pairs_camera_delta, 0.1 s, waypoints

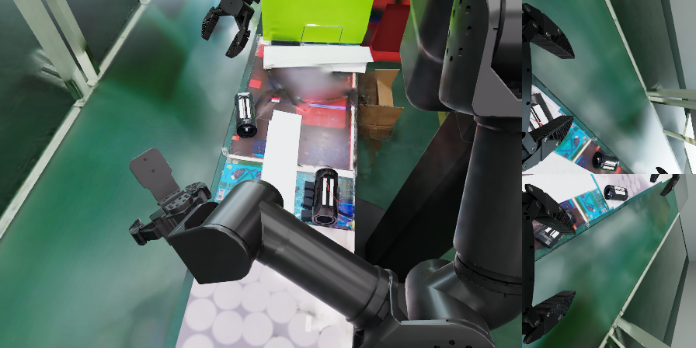R -134 -355 998, -51 79 33, -67 -61 43, 105. L -198 68 711, -44 -5 90, 76 -55 34, 105. Camera 828, -1 -56 -83

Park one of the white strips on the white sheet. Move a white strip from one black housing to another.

R: position x=+15 y=+14 z=+2 rotation rx=+5.7 ry=-8.2 rz=-19.4 | L: position x=+17 y=+1 z=+10 rotation rx=-5.9 ry=+14.2 rz=+15.8
